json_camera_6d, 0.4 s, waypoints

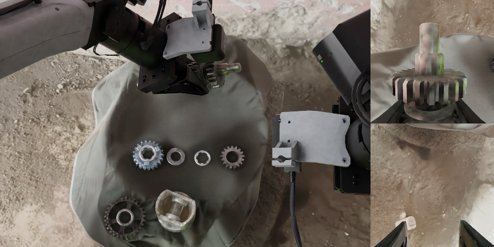R 195 38 585, 5 21 98, 4 -98 20, 45. L 22 -69 725, 70 34 63, -6 91 -42, 39. Camera 702, -2 -39 -92
{"right": {"position": [0.195, 0.038, 0.585], "rotation": [-0.998, -0.032, 0.057, 0.043, -0.978, 0.204], "gripper": 0.045}, "left": {"position": [0.022, -0.069, 0.725], "rotation": [0.712, -0.251, -0.656, -0.063, 0.907, -0.416], "gripper": 0.039}}

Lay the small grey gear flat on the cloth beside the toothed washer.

{"right": {"position": [0.194, 0.037, 0.581], "rotation": [-0.999, -0.028, 0.041, 0.036, -0.978, 0.207], "gripper": 0.045}, "left": {"position": [0.022, -0.054, 0.751], "rotation": [0.884, -0.174, -0.433, -0.024, 0.910, -0.415], "gripper": 0.000}}
